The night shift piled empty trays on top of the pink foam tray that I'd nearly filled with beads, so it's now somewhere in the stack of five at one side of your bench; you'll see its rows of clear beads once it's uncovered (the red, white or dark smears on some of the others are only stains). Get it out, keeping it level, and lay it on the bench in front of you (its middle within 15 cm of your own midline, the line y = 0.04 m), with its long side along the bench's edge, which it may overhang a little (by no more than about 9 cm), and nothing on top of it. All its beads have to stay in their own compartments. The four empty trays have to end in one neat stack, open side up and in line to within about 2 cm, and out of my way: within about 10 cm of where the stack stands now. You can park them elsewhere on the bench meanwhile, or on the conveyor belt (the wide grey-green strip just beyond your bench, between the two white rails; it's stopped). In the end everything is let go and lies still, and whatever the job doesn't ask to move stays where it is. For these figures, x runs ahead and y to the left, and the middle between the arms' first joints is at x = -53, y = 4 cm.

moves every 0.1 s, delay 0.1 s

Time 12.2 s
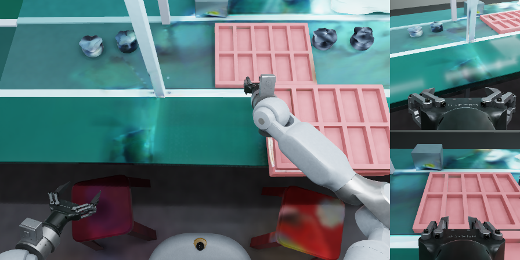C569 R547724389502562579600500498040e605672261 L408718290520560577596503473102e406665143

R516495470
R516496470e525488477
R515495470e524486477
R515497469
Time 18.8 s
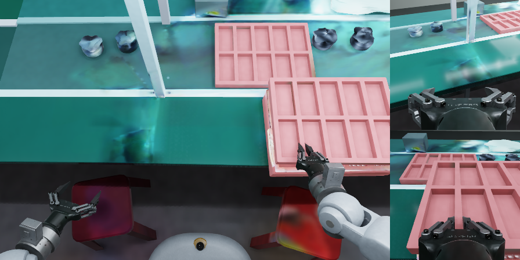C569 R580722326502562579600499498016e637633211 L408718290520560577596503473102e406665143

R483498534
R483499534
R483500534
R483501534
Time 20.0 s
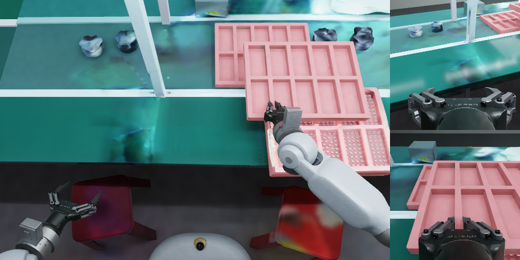C569 R559722366501561579600500498016e620670239 L408718290520560577596503473102e406665143

R483505532
R483504532
R482505532
R482504532e479500530
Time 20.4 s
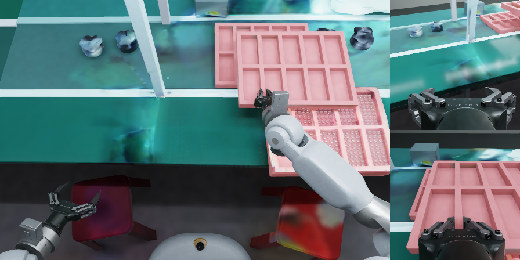C569 R553723379502561579600500498016e612674250 L408718290520560577596503473102e406665143

R483505531e480497530
R483504532
R483505532
R483505532
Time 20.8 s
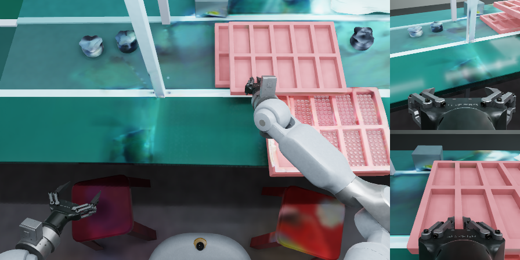C569 R546724391501561579600500498016e603674261 L408718290520560577596503473102e406665143

R484505532
R483508531
R484511530e473491526
R486519527e474493522
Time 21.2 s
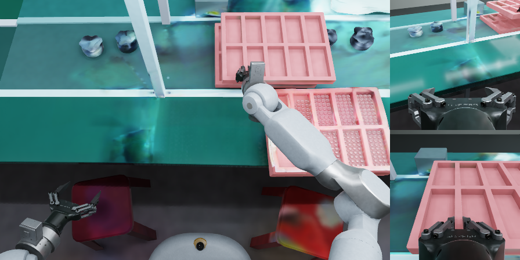C569 R539726404501561579600500498016e592674271 L408718290520560577596503473102e406665143

R490524524
R493532516
R496535510
R499530505
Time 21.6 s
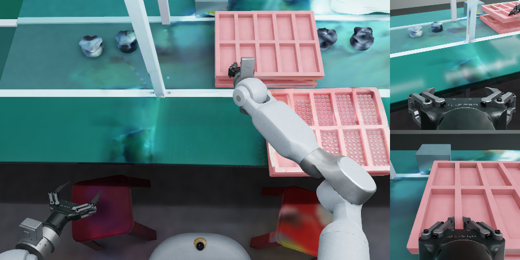C569 R534735413501561579600500498016e583673278 L408718290520560577596503473102e406665143

R500526501
R500518499
R500514499
R499510499
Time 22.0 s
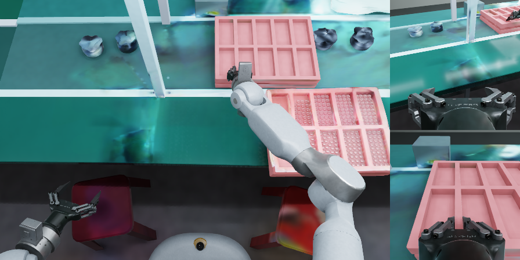C569 R535743414502561579600500498016e579675278 L408718290520560577596503473102e406665143

R499508498
R499506498499499500526
R499504499499499500526
R499503499500500500522
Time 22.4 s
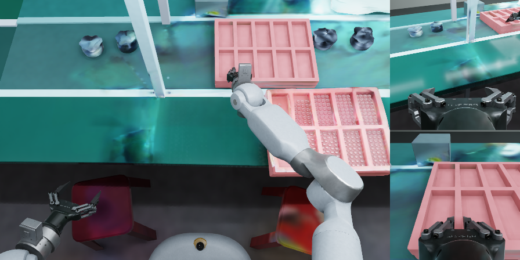C569 R534744414501561579600500498026e578675278 L408718290520560577596503473102e406665143

R499502499500500500506
R499497498
R499491498
R500481500
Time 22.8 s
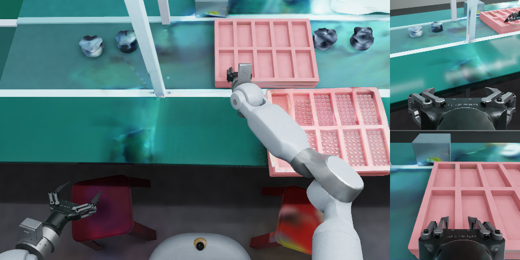C569 R534744414501562579600500498040e578675278 L408718290520560577596503473102e406665143

R500474501
R500481501
R499493501
hold
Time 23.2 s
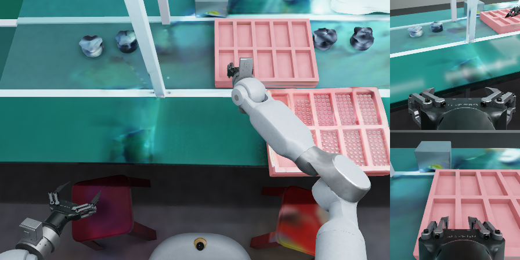C569 R534736414501561579600500498040e581673278 L408718290520560577596503473102e406665143

R501502499
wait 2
R504494496
R509487494
R518484490
R524485485
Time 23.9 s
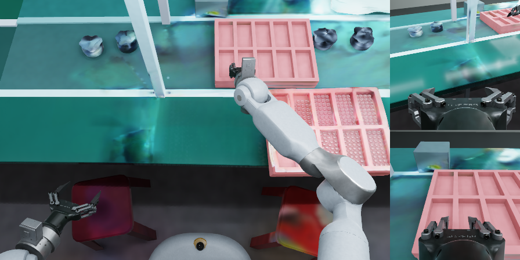C569 R537734412501562579600500498040e585673277 L408718290520560577596503473102e406665143

R528490481
R527492481
R527495481
R528496481
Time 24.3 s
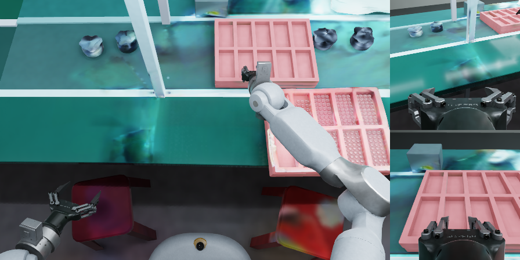C569 R547730405501561579600500498040e596672270 L408718290520560577596503473102e406665143

R528497480
R527497480
R527498480e527489480
R527498481e526488480
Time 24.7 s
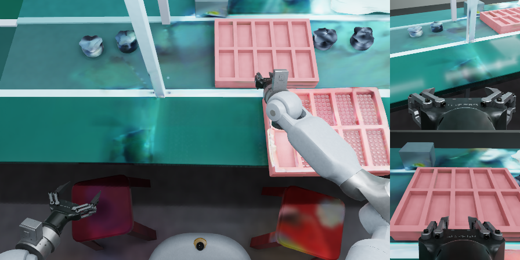C569 R559729397501562579600500498040e606670262 L408718290520560577596503473102e406665143

R528499481
R527499480500499500500
R528500480
R529499481
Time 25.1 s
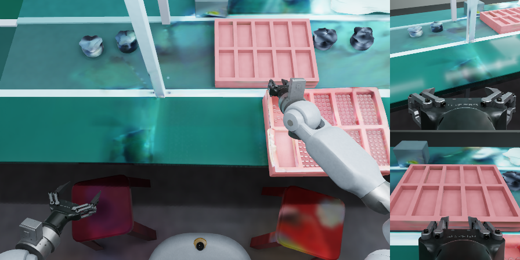C569 R570729389501562579600500499040e616665253 L408718290520560577596503473102e406665143

R528499481
R528499480
R528499480500499500500
R528499481
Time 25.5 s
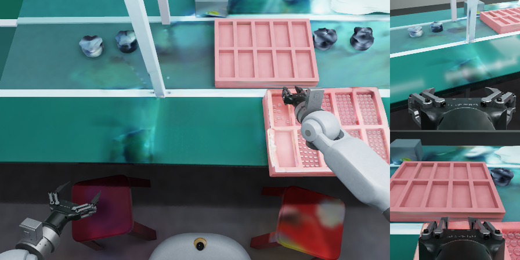C569 R581729381500562579600500499040e623661244 L408718290520560577596503473102e406665143

R529499481
R529498481
R529499481
R529499481
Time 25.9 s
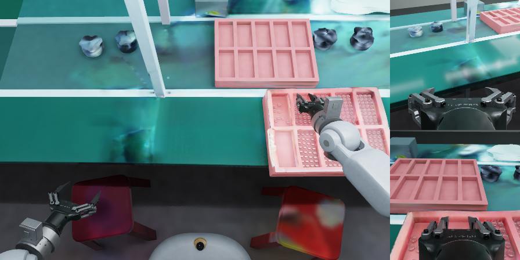C569 R592729373500562579600500500040e629655235 L408718290520560577596503473102e406665143

R529499480
R529499480e509488476
R529499480e508488477
R529500481
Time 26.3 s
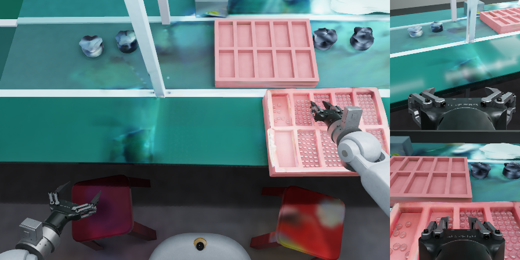C569 R604728366500562579600500500040e633649227 L408718290520560577596503473102e406665143

R528499482
R523499485
R518500488500499500500
R509501493
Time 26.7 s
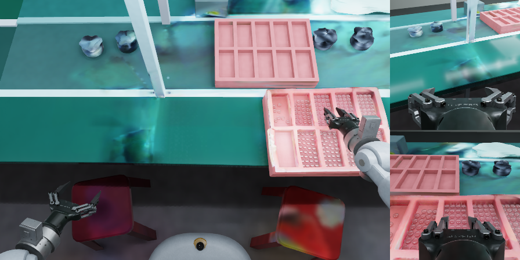C569 R613728359500561579600500500040e635644220 L408718290520560577596503473102e406665143

R511502493
R509501493
R511501493
R508501494
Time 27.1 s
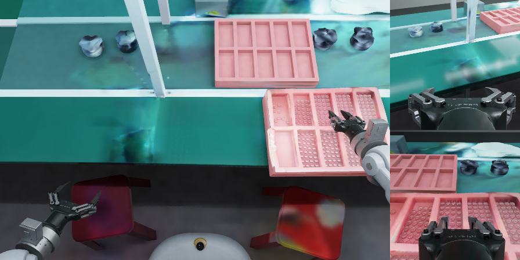C569 R617728357499561579600500501040e636641218 L408718290520560577596503473102e406665143

R507502495
R506502495
R506501496
R506501496
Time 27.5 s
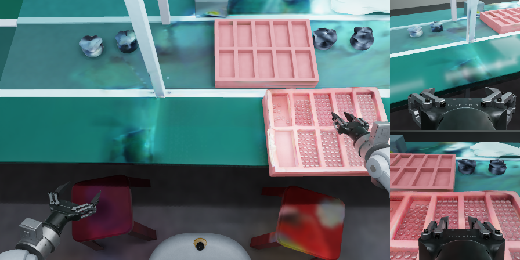C569 R619728355499561579600500501040e636639217 L408718290520560577596503473102e406665143

R505501496
R503502497
R501501498
hold
